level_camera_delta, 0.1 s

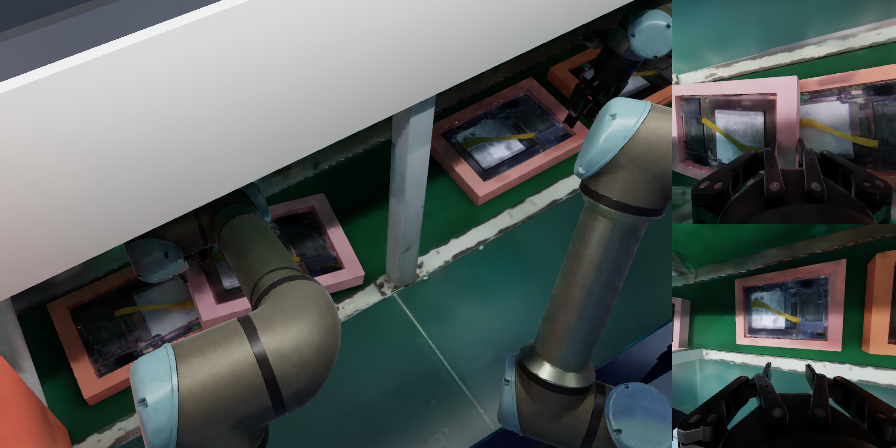R 499 1114 1020, -27 95 -16, 81 31 50, 57. L -272 1192 704, 18 98 5, -90 19 -38, 36. Camera 1275, 0 83 56, 100 0 0

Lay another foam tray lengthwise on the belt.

R500500500500500500501 L500481502504500495464
